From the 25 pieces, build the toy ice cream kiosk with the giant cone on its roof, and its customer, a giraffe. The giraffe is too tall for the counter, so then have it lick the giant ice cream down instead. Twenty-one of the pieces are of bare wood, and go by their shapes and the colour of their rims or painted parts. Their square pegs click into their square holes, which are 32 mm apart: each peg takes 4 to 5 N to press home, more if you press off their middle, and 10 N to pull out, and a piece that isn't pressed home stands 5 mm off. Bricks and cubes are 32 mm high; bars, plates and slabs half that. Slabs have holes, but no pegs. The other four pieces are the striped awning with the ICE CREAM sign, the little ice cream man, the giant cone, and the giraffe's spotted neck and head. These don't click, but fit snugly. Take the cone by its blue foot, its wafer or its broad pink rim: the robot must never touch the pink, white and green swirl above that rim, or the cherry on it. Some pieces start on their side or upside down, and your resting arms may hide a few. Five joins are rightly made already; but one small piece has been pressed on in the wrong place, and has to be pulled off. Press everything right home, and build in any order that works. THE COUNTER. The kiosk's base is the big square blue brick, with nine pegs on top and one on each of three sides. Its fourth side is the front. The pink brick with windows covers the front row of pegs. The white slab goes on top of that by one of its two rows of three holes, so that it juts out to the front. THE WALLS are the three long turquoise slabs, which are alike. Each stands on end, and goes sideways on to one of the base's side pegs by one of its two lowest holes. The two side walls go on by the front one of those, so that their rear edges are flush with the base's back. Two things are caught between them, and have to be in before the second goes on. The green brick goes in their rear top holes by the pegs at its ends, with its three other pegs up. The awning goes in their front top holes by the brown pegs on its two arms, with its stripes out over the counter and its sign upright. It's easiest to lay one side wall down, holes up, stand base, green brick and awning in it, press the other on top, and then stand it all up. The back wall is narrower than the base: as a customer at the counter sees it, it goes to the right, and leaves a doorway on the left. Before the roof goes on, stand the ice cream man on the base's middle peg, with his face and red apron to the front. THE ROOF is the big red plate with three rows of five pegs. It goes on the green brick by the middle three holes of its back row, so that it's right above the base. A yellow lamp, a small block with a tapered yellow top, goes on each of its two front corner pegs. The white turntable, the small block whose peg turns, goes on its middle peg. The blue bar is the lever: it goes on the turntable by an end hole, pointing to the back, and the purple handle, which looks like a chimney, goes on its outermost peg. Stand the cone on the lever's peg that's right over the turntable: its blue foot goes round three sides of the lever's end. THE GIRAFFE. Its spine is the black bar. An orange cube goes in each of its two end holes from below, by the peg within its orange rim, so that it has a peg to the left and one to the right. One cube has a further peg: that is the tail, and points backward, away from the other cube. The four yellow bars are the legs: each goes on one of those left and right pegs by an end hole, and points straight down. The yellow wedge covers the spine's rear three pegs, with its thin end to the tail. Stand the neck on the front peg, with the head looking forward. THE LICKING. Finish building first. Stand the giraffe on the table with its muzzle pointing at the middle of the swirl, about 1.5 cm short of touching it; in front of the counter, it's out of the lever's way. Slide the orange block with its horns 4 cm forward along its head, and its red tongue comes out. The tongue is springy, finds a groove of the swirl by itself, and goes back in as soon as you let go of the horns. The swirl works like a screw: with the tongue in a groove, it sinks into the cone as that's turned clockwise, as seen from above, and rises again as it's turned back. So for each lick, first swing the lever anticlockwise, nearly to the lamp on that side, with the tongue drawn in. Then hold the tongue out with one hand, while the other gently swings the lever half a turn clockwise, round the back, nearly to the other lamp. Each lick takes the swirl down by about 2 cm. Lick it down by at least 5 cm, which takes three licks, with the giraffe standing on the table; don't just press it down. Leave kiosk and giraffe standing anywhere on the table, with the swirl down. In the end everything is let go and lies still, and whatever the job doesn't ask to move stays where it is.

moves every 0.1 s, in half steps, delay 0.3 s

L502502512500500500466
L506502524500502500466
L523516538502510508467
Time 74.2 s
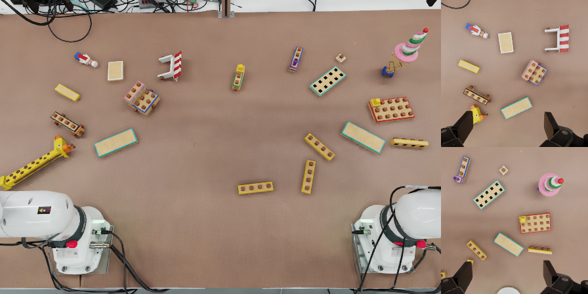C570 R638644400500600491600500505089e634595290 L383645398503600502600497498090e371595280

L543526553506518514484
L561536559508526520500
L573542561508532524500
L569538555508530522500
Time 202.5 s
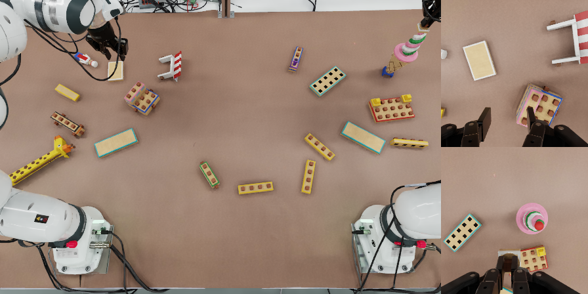C570 R660686425497600499600503494013e637602309 L395715416500600499599500483050e376603306

R531558458504490494490
R527562456504490494490
R529572450504488494490
R523554458504492496490
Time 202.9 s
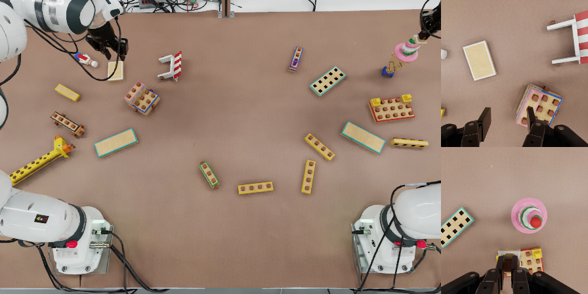C570 R663696421497600499600503500013e638601307 L395715416500600499599500483050e376603306

R521556454504492496490
R519560452504490496490
R519570446504490496490
R515552454504492496490
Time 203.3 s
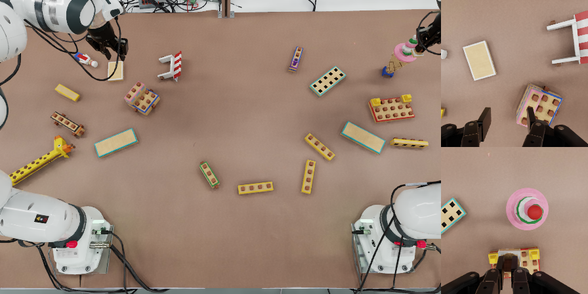C570 R666706416497600499600503505013e639601306 L395715416500600499599500483050e376603306

R513554450504492496490
R511556448504492496490
R511564442506490496490
R509548452504492496490
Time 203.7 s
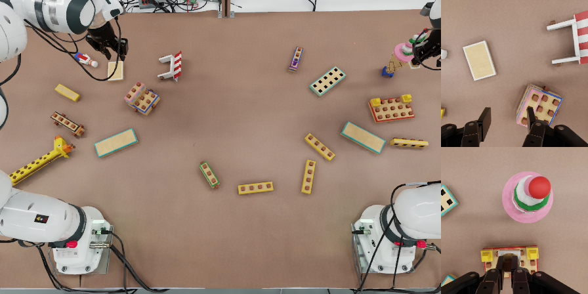C570 R668717410498600498599502511013e639600306 L395715416500600499599500483050e376603306

R507548446504496498490
R503550442
R501558436506500498490
R501542448506500498490
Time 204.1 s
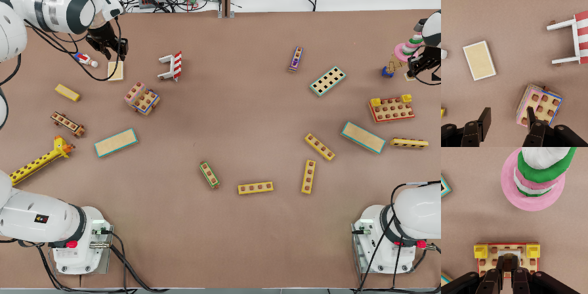C570 R668726404498600498599502515013e639600305 L395715416500600499599500483050e376603306

R495542444
R493538448
R493534450
R495536458
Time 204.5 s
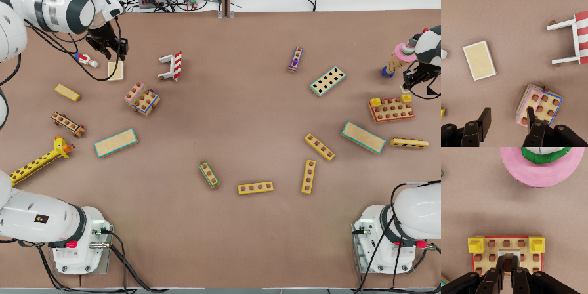C570 R668735397499600498599501515013e639600305 L395715416500600499599500483050e376603306

R495532468
R496528478
R498520486
R500520492
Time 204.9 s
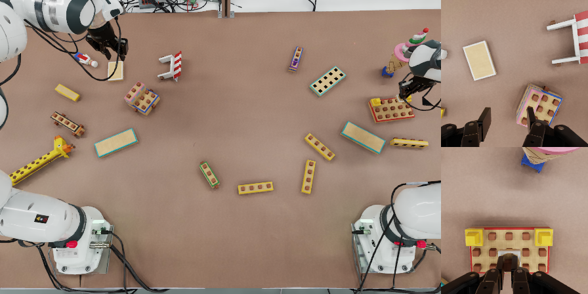C570 R667742391499600499599501516013e639600305 L395715416500600499599500483050e376603306

R502522496
R502524498
R502524500
R502526500
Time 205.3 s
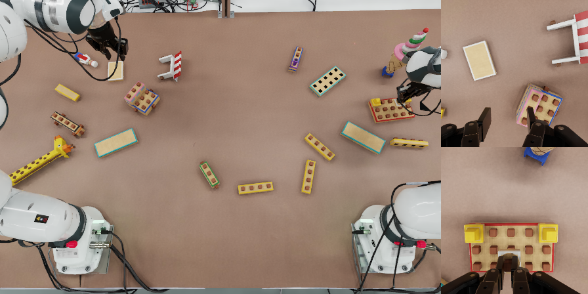C570 R667744389499600499599501516013e639600305 L395715416500600499599500483050e376603306

R502526500
R502522502
R500518502
R500514502
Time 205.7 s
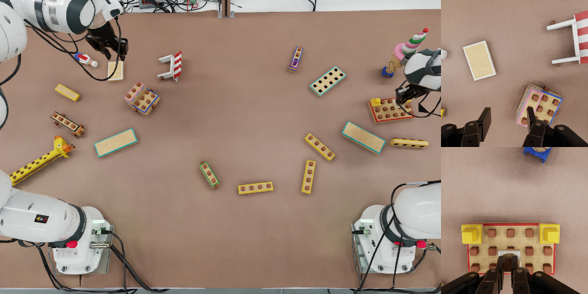C570 R667747389499600499599501515013e640601307 L395715416500600499599500483050e376603306

R500510502
R500506502
R500506502
R500506502
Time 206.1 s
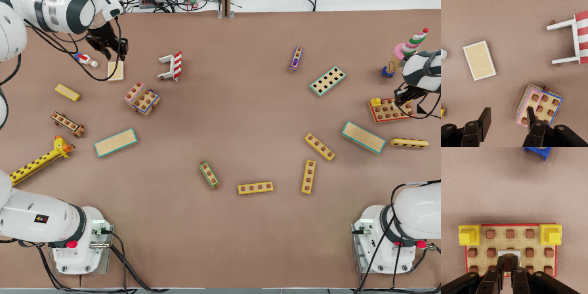C570 R667748389499600499599501515013e640601308 L395715416500600499599500483050e376603306

R502506502
R502506502
R502506502
R502506502
R502506502
R500506500
R500504498
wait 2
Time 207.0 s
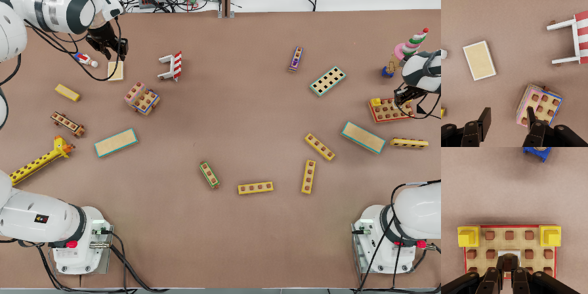C570 R667749390499600501599501515013e640602308 L395715416500600499599500483050e376603306

hold
R498504500
R498508502
R498508502
R498508502
R498506502
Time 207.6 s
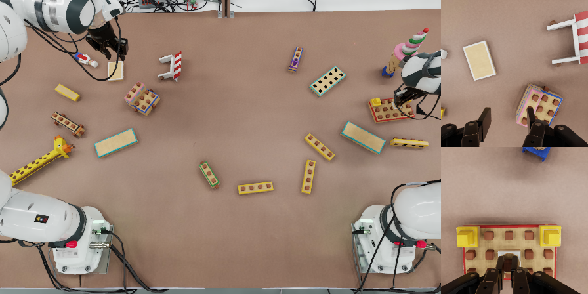C570 R667749389499600501599501515013e640602309 L395715416500600499599500483050e376603306

R498506502
R498504502
R498504502
hold
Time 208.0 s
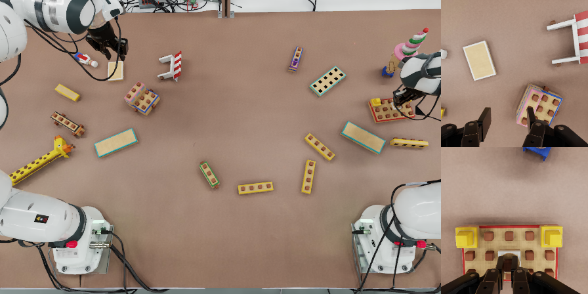C570 R667750389499600501599501515013e640602310 L395715416500600499599500483050e376603306

R500504502
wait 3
R500502502
hold
R500502502
R500502502
hold
R500502502
hold
hold
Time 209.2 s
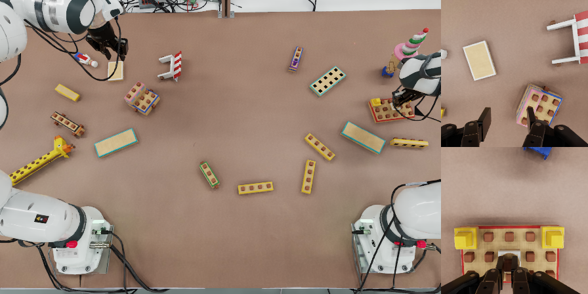C570 R667752389499600501599501515013e640603310 L395715416500600499599500483050e376603306

hold
R500502502
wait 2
R500502502
R500504502
R500506502
R502508502
R502510502
R502510502
R502510502
R502510502
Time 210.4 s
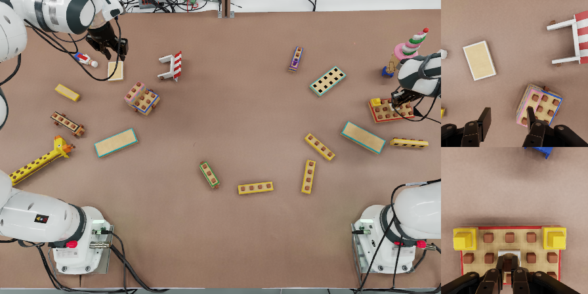C570 R667753389499600501599501515013e640603311 L395715416500600499599500483050e376603306

R502514502
R502514502
R502512500
R502510500
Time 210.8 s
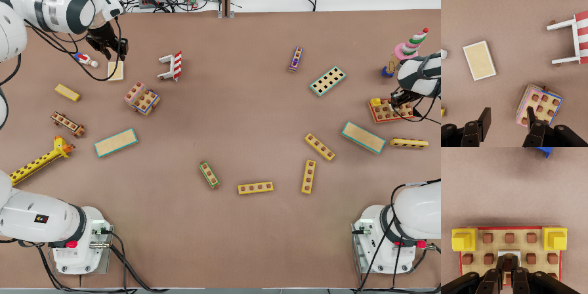C570 R667753389499600501599501515013e640603312 L395715416500600499599500483050e376603306

R502510500
R502508500
R502508500
R502508500
R502508500
R502508500
R502508500
R502508500
R502504500
R500504500
